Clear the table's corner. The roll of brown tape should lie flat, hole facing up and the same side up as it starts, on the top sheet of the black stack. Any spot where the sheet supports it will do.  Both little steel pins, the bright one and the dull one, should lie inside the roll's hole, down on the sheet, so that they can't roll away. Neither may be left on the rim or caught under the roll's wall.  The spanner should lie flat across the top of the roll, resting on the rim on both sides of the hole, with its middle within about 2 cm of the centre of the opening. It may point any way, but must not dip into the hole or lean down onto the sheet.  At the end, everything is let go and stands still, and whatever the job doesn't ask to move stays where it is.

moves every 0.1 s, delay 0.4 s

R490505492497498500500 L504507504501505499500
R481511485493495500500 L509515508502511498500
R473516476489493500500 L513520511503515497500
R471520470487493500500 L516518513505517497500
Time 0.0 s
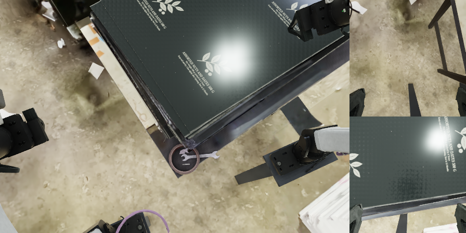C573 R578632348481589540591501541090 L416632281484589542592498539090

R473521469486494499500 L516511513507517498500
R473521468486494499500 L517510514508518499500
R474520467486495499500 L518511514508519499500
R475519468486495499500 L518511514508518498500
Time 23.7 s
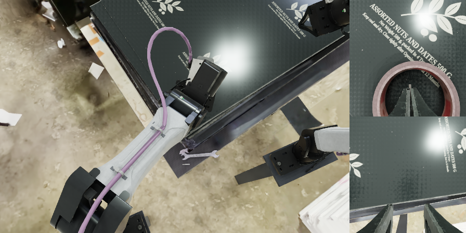C573 R578631348481589541591501541030 L514668323511579560598501480001

L499498499
L499499499
L499498499
L498499499
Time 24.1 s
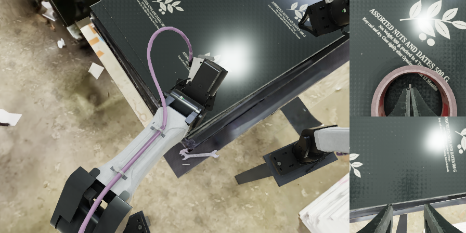C573 R578631348481589540591501541030 L514667324512578561598501480001

L499499499
L499499499
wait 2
L496503499
L494507500
L494513499
L495519500
L498521500
L499520501
L499516502500500500515
L499513502500501500515
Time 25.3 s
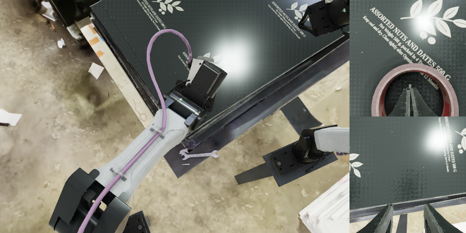C573 R578631348481589540591501541030 L513669323512578561598501480001

L499511502499500500511
L499511501
L498511500
L498512500
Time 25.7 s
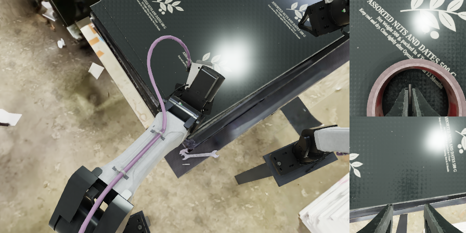C573 R578632348481589540591501541030 L513672323513577562598500480014

L498503500
L498495500
L498486500
L499477501
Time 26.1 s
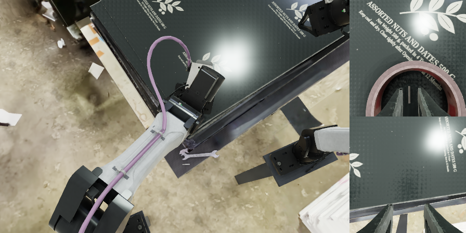C573 R578632348481589540591501541030 L514672323513577563598500480014

L499472490499499501500
L498471478500497501500
L496478462500495501500
L496482454502493500500
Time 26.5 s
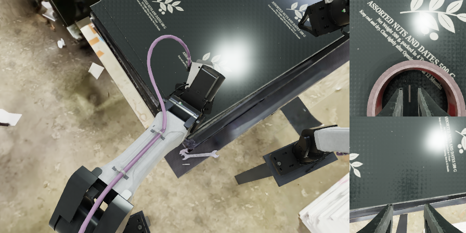C573 R578632348481589540591501541030 L514670323513577562598500480014

L494492453501492501500
L491501455501491502508
L489504457502490502508
L488505458502490501505
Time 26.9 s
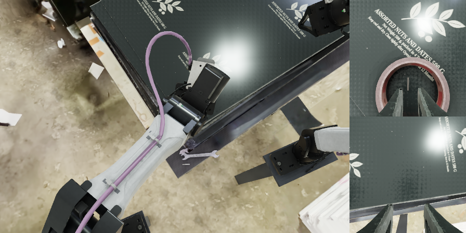C573 R578632348481589540591501541030 L514663318512576564598501481014

L489505458503492501505
L490505459504492501505
L490508460504493501500
L490511461505494501505
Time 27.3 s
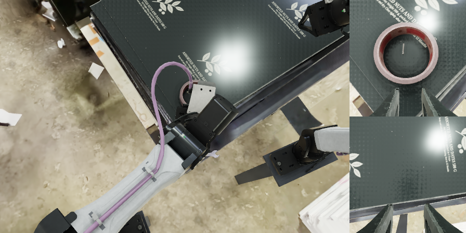C573 R578632348481589540591501541030 L513664302508575565599502486022

L488515463505494501505
L489513470505495501500
L491515473506495500500
L492518474507496499500
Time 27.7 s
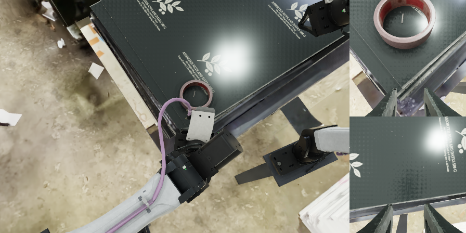C573 R578632348481589540591501541030 L512667288506573568599503489028

L493517477507496499500
L494521480508496498500
L496523484509495498500
L496518489508495498500
